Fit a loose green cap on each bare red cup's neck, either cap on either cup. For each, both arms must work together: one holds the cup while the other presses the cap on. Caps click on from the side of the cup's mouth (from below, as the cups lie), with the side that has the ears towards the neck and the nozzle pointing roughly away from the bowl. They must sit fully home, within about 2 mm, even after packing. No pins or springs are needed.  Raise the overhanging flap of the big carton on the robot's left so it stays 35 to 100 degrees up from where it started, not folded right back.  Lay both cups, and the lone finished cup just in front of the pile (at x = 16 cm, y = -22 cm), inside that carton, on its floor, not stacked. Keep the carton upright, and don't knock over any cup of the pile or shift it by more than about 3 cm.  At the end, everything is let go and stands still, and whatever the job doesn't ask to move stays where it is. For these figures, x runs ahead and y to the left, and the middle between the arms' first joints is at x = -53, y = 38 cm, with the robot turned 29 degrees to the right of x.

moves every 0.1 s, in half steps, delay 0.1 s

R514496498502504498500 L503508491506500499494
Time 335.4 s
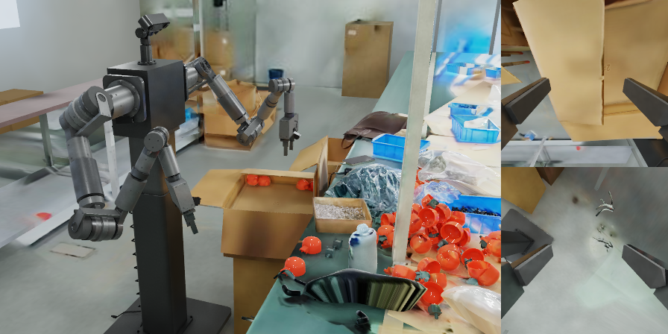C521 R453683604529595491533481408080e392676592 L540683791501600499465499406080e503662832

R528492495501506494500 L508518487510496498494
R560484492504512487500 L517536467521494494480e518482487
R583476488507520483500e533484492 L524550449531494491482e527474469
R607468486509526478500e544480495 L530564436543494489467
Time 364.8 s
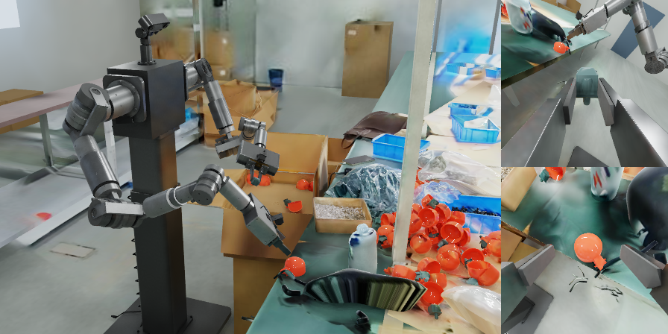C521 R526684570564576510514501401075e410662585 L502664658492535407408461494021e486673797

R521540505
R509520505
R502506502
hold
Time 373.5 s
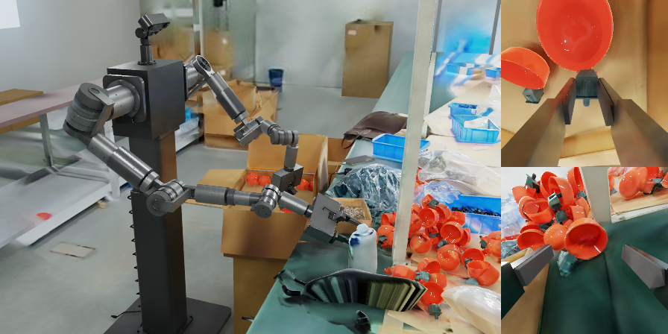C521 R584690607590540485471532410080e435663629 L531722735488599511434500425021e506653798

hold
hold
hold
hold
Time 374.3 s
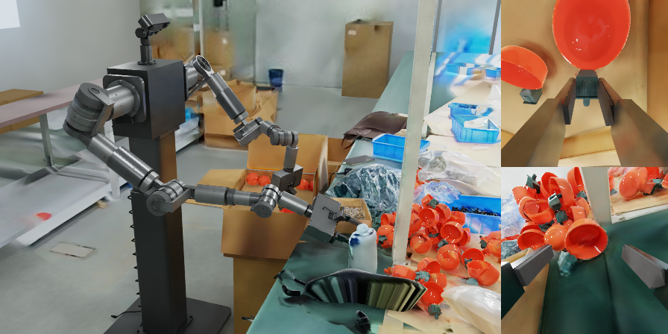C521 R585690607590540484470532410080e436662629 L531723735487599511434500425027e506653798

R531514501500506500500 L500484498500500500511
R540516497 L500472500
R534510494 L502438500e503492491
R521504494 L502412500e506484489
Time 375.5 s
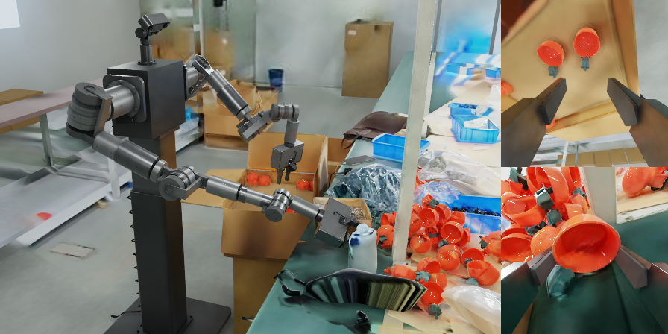C521 R593694605590540481467532411060e445650629 L531696735487599511434500425044e510646795

hold
hold
R490486502
R482474503
R457448511
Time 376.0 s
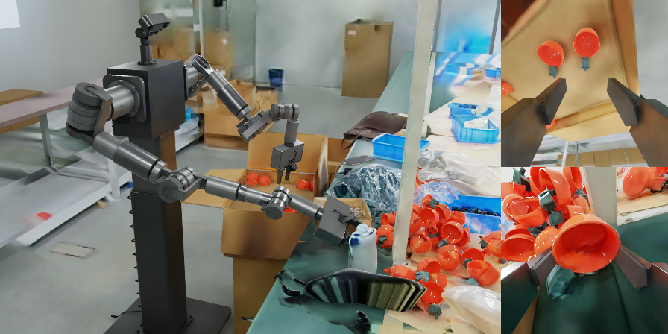C521 R592690606590540481467532411060e442655630 L531696735487599511434500425044e510646795

R435428521
R417426534498496500490
R408432546496492501490
R402450557492484503490
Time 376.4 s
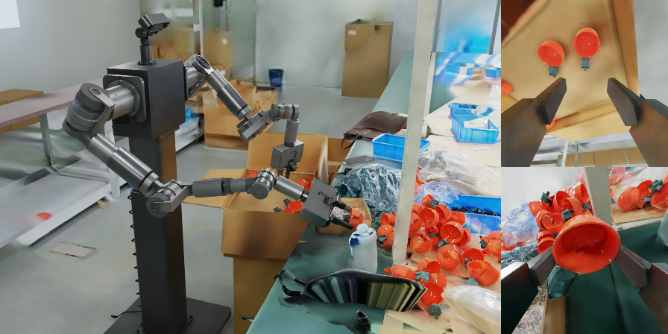C521 R576675612590541483469530410060e431667634 L531696735487599511434500425044e510646795

R398470568491476508490
R393486575490470512490
R391492577488468512490
R396496578486466511490
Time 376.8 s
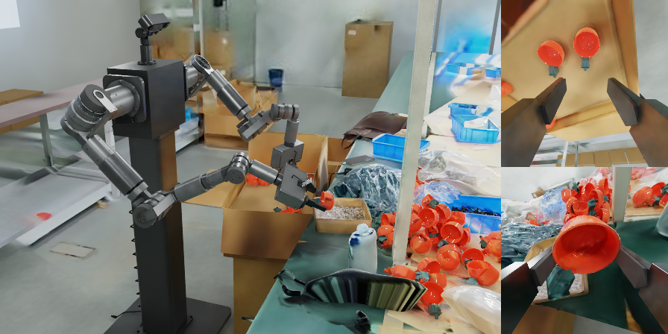C521 R557670628589546498485523404060e421676635 L531696735487599511434500425044e510646795

R400498580486466511490
R407506585488470512490
R414510592490470512490
R424516600489470510490
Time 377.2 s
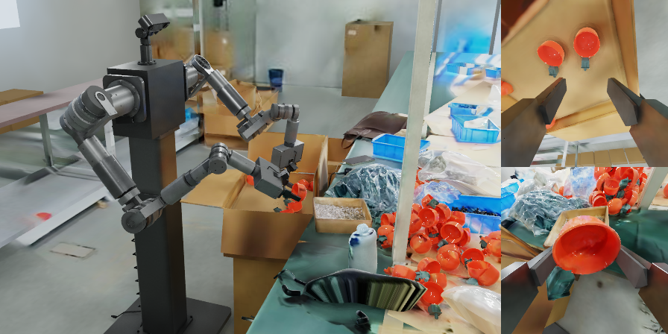C521 R534671648582555516510513401061e412682632 L531696735487599511434500425044e510646795

R430520601489472508490
R435524608489472510490
R440528612489474510490
R445530617491474508490
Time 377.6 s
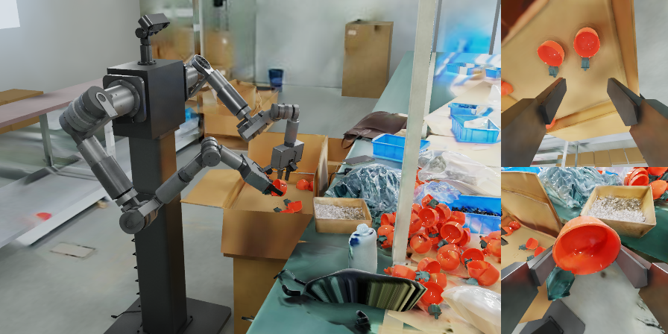C521 R520676669573563527529507404061e409684635 L531696735487599511434500425044e510646795

R447534618491474508490
R452538622491476510490
R454538625491476510490
R454540627491476508490
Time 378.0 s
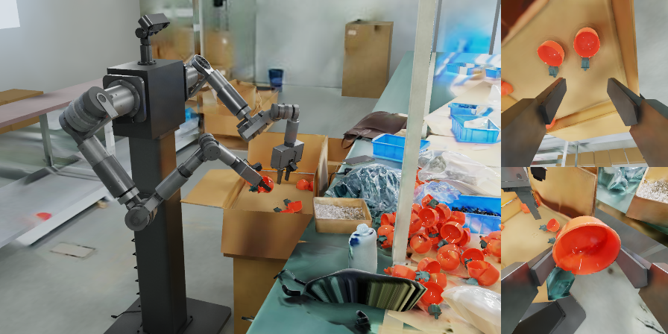C521 R510684694564569534545503411061e408685643 L531696735487599511434500425044e510646795

R456540627493476507490
R456542627493476509490
R456540625491476510490
R461546620493478507490
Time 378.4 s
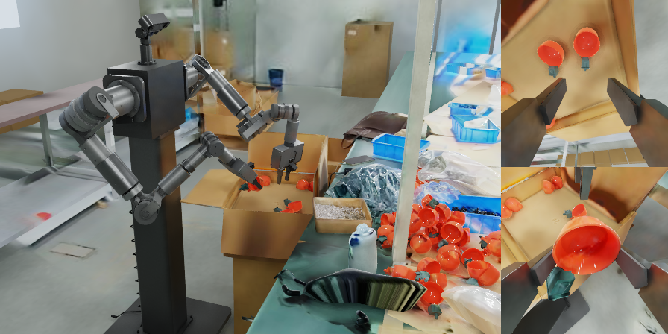C521 R501693719553575540559501419061e409684652 L531696735487599511434500425044e510646795

R466550613493480507490e517488528
R477564595495484507490e518490513
R493574576494486503490
R505594552496492503490
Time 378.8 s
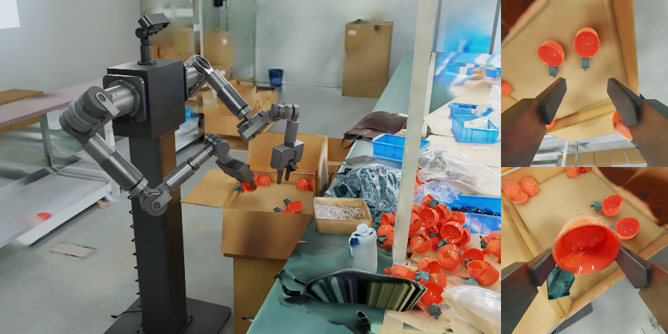C521 R497704737546578543568501426061e410683658 L531696735487599511434500425044e510646795

R513606538
R512598524e501502494
R511582516e509498490
R511554506
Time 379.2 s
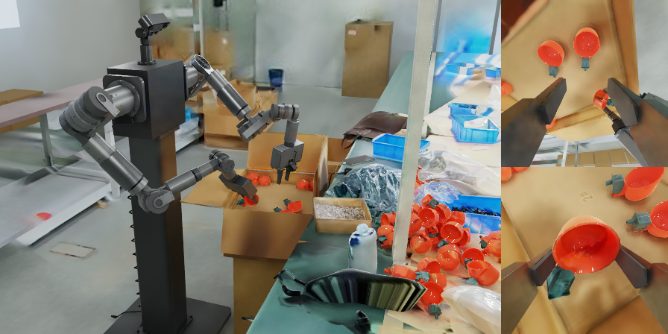C521 R499723745544579543569501428061e409683659 L531696735487599511434500425044e510646795

R505536505
R503516504
R500506502e507498495
Re507498493
